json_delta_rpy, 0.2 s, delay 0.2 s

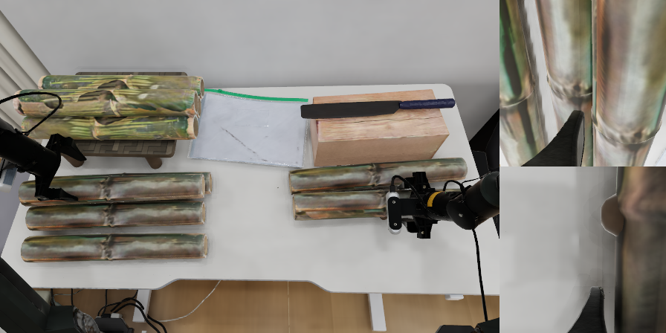R 332 -309 55, 40 16 -90, 91 4 41, 70. L 346 455 158, 6 -27 -96, 100 4 6, 92. Camera 0 1 855, 47 7 -88, 3 -100 -6

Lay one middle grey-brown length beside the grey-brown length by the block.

{"right": {"position": {"x": -0.8, "y": 0.0, "z": -6.3}, "rotation": {"roll": -0.1, "pitch": 0.1, "yaw": 0.1}, "grip": 0.45}, "left": {"position": {"x": 0.4, "y": -5.9, "z": -29.1}, "rotation": {"roll": -0.1, "pitch": 0.3, "yaw": 0.3}}}
